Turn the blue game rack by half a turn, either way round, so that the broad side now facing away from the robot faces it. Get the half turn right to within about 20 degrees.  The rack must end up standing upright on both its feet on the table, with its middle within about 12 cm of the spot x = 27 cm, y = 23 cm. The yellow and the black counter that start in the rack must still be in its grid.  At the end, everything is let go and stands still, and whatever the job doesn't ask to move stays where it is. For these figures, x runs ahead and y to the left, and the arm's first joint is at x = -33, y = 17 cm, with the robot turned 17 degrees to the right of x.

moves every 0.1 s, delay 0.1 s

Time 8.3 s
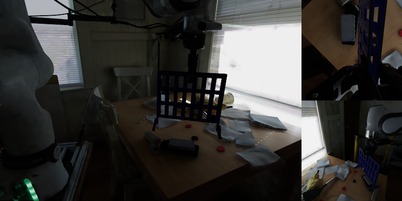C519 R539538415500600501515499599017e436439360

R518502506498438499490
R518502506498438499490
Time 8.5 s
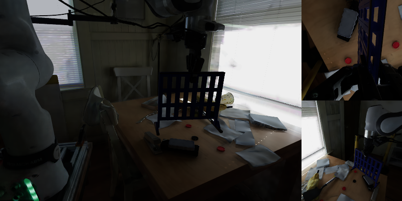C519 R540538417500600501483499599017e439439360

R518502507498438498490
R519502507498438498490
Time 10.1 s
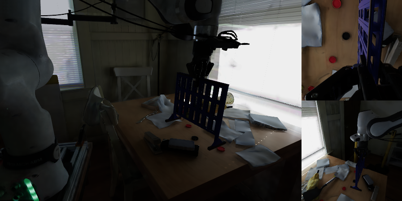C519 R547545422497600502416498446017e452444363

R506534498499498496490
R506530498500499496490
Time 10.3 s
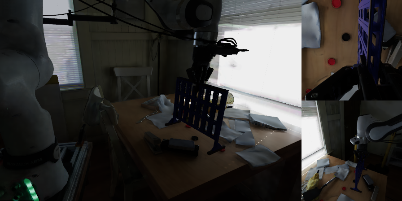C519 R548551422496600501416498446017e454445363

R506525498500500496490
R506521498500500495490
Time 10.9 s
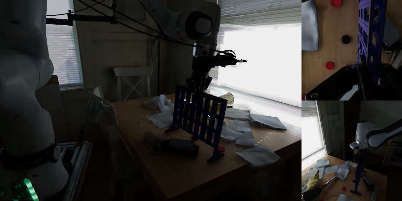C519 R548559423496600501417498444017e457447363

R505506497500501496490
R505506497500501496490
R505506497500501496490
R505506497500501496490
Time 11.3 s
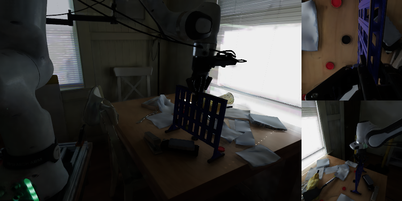C519 R548559423497600501417498444017e457447363

R504505497499501496490
R502503497
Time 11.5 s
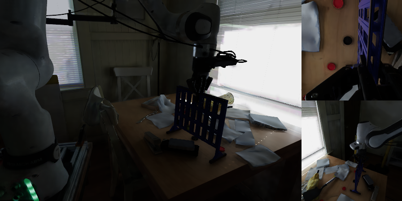C519 R549559423498600502417500444017e457447363

R500502498
R499502498
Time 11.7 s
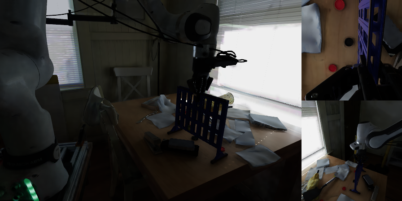C519 R549560422500600501417501445017e457447363

R498502498
R498502499
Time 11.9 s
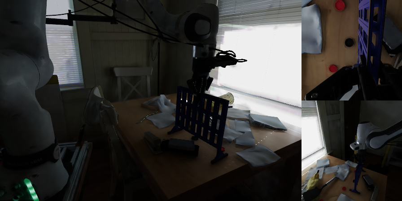C519 R550560422500600501417501445017e457447363

R498502499
R499502499
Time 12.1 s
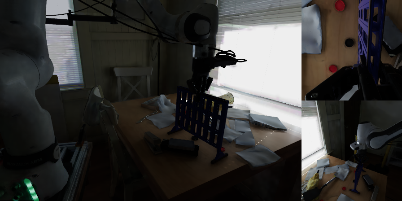C519 R549560422501600501417501445017e456447363

R499502499
R499502499
R499502499500500501531
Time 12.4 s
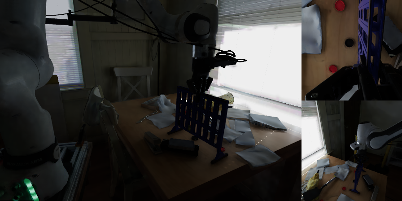C519 R549560422501600501417501445017e456447363

R499502499500500501531
R499502499500500501530
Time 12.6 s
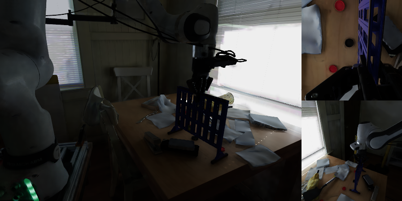C519 R549560422501600501417501445022e456447363

R500500501500500501521
R501498503500500500511
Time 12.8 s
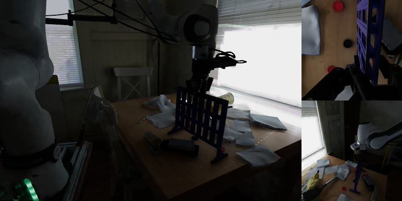C519 R549561421500600501416501445042e456447363

R501498503
R501498503
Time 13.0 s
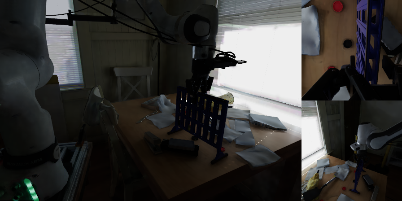C519 R549561421500600501416500445048e456447363

R501498503
R501498503
R501498502
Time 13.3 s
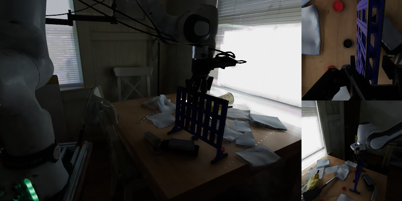C519 R549561421500600501416501445048e456447363

R501498501
hold
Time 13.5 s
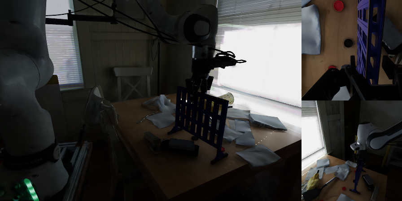C519 R549560422501600501416501445048e456447363

hold
R499489500500500501530
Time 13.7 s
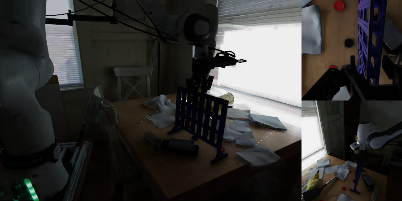C519 R549560422501600501416501445048e456447363

R499479500500500501530
R498459500500500501536
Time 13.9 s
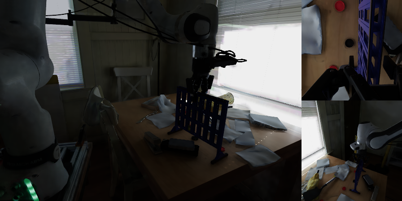C519 R550559422501600501416501445057e456446363

R496444499500500501526
R494436499500500501516
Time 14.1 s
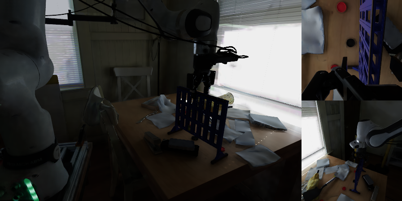C519 R551555422501600500416501445076e455446363

R492434499501500502507
R491454499
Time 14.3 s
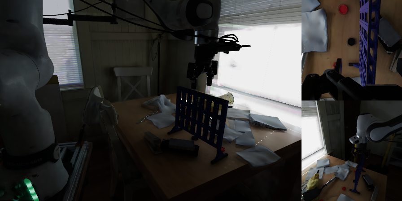C519 R551545422502600500416502446088e452445363

R491474499502498503500
R491492499502498503500
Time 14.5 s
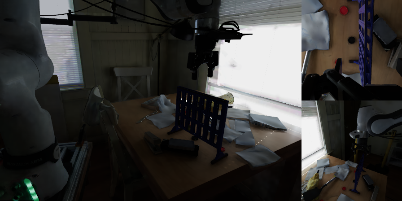C519 R551537422503600500415502447088e450443362

R492500500502498503500
R492501500502498503500
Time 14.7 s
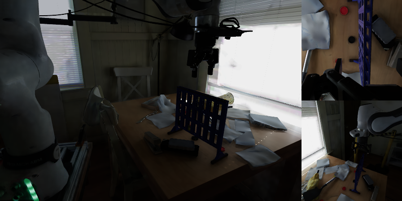C519 R551536422503600500415502447088e449443362

R492501500502498503500
R493501499501498503500
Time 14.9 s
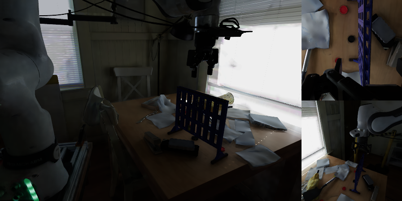C519 R551536422502600500416502446088e449443362

R495500498
R498500497
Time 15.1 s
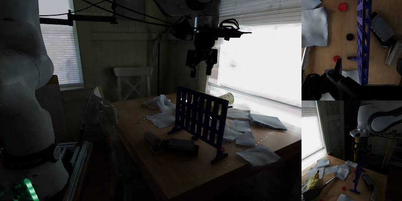C519 R549536423501600501416501446088e449443362

R499499497
R500499498
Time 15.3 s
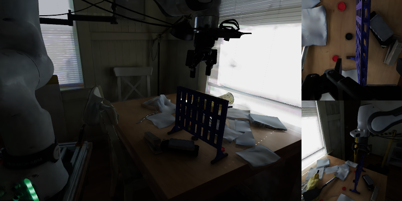C519 R549537422500600501416500445088e449443362

hold
hold
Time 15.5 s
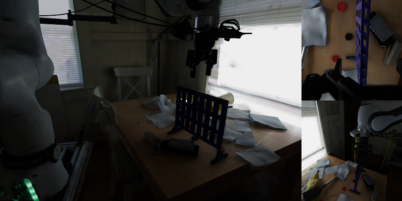C519 R549537422500600501416500445088e449443362

hold
hold
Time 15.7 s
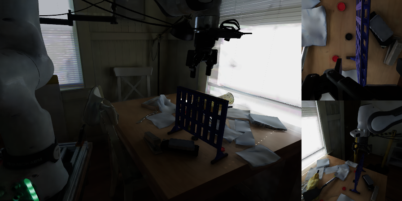C519 R549537422500600501416500445088e449443362

hold
hold
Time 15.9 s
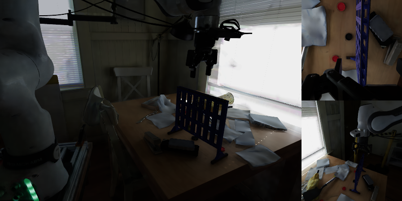C519 R549536422500600501416500445088e449443362

hold
hold
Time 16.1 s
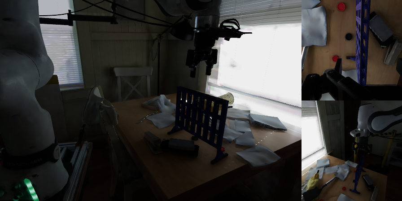C519 R549536422500600501416500445088e449443362

hold
hold
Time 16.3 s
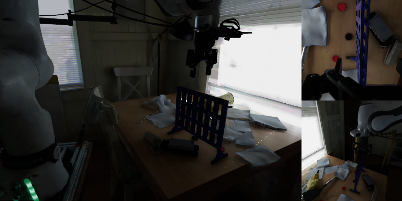C519 R549536422500600501416500445088e449443362

hold
hold
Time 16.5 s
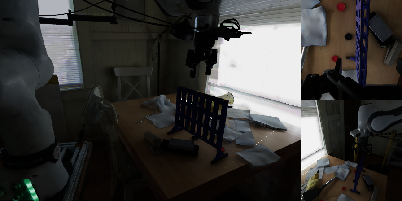C519 R549536422500600501416500445088e449443362

done
